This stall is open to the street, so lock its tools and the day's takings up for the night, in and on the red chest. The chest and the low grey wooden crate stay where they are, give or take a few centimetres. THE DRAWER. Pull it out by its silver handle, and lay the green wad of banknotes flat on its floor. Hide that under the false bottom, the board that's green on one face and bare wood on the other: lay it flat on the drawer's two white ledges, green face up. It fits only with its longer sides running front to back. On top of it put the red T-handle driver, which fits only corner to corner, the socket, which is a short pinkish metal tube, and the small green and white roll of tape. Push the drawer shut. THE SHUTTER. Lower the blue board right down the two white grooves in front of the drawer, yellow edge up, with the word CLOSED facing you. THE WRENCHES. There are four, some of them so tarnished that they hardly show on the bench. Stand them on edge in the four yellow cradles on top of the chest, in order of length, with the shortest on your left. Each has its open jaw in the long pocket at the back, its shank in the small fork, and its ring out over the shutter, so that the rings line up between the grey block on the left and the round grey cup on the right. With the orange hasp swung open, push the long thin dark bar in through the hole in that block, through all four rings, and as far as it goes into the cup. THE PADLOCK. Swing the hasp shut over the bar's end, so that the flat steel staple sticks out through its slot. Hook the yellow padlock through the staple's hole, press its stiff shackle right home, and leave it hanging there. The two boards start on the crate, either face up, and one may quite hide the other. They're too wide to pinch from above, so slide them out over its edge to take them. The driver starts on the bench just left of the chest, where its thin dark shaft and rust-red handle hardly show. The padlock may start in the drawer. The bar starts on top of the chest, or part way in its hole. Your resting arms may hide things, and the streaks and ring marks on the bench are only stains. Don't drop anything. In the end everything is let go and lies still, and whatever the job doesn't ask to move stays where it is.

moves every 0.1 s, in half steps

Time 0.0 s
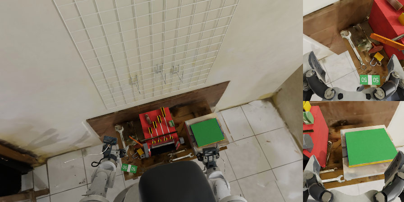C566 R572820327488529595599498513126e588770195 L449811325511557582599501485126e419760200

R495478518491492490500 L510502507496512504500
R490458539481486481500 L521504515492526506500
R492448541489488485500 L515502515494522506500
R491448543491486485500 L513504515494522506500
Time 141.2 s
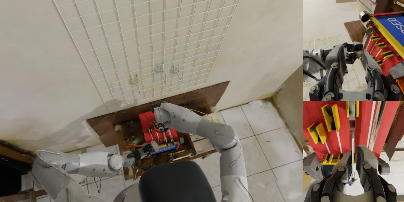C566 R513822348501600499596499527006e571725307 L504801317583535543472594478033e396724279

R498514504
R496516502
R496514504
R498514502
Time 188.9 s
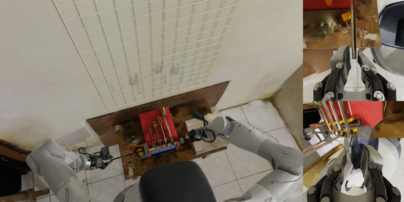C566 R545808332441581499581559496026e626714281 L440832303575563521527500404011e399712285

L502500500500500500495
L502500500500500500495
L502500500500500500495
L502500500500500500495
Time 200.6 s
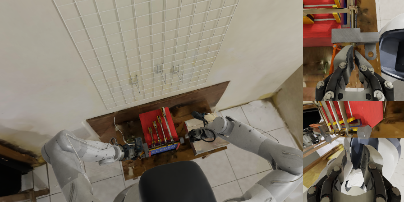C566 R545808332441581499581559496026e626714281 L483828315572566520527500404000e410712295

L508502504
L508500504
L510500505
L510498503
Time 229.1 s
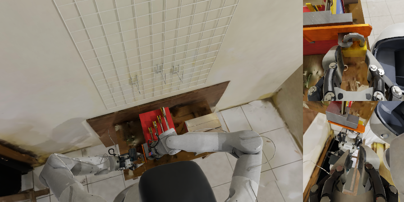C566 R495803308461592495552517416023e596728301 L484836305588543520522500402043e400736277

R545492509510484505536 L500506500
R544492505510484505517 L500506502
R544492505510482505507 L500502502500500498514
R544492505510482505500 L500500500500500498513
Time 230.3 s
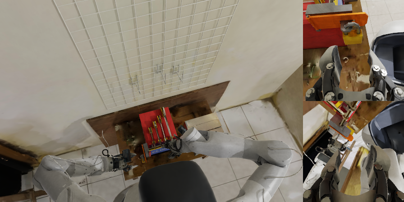C566 R515800311455589500571536440050e617722290 L475833303588543520522500402054e395732274

L486492499
L486490497
R496498498e494478506 L484492497
Re494474508 L486492497
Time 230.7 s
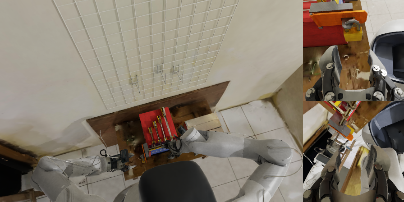C566 R514800311454589499571536439050e616720290 L473832302588543520522500402054e394730273

L486492497
L484492499
L488492499
L494494500
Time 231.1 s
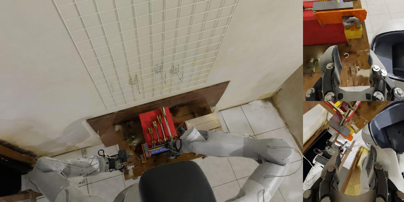C566 R515800311455589499571536440050e616718291 L471831302588543520522500402054e393729272

Re498488502
Re498488502
hold
hold
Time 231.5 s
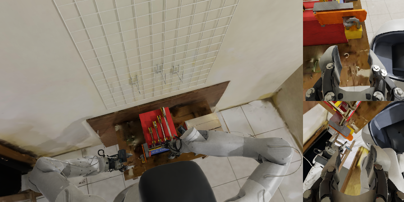C566 R515800311455589499571536440050e616717291 L471831302588543520522500402054e393729272

hold
hold
hold
hold
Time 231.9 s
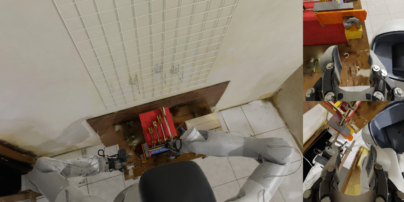C566 R515800311455589499571536440050e616717291 L471831302588543520522500402054e393729272

hold
hold
hold
hold
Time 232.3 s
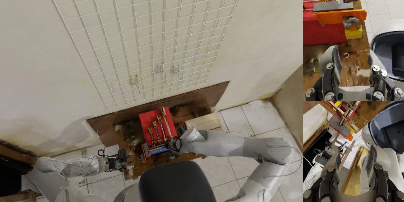C566 R515800311455589499571536440050e616717291 L471831302588543520522500402054e393729272

hold
hold
hold
hold
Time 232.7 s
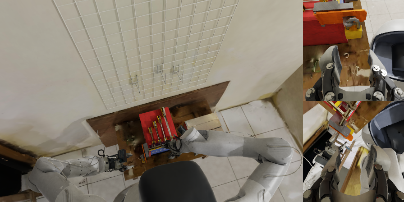C566 R514800311455589499571536440050e616717291 L471831302588543520522500402054e393729272

done
